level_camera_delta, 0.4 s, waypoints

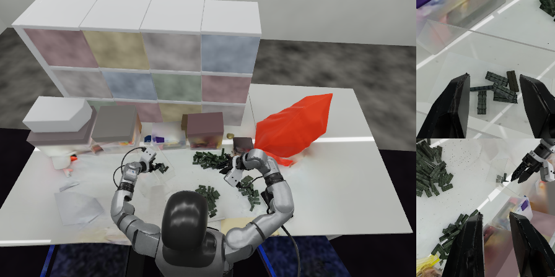R 55 816 397, -70 71 10, -65 -69 33, 23. L -240 1000 527, 47 65 60, 79 -1 -61, 45. Camera 1073, 1 83 56, 100 -1 0

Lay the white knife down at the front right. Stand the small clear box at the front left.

R500500500500500500501 L505499499499501500501
